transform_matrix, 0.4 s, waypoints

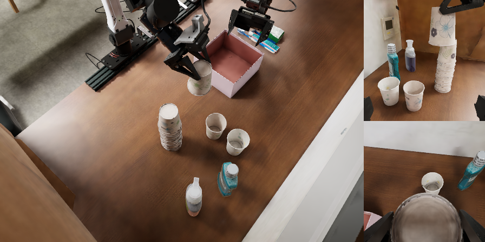R 416 -296 317, 77 14 -62, 17 -99 -2, 54. L 406 -69 249, 24 -97 -2, -97 -24 3, 91. Camera 665 -661 871, -30 35 -89, 76 65 0
right matrix: 0.614 0.169 0.771 0.416 0.092 -0.986 0.142 -0.296 0.784 -0.016 -0.621 0.317; gripper: 0.054
left matrix: 0.031 -0.970 0.242 0.406 -0.010 -0.242 -0.970 -0.069 0.999 0.028 -0.017 0.249; gripper: 0.091

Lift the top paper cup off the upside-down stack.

right matrix: 0.448 0.663 0.600 0.421 0.387 -0.748 0.538 -0.152 0.806 -0.008 -0.592 0.302; gripper: 0.048
left gripper: 0.092
